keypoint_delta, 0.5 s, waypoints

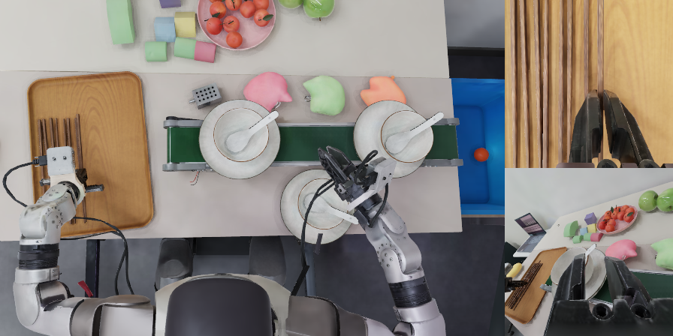R 191 699 111, -56 21 80, 76 51 40, 17. L -313 898 95, -6 88 48, 99 0 13, 5. Camera 934, 8 99 12, 100 -8 0

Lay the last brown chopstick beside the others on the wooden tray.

R500500500496498498503502502 L500519500498499499507500500
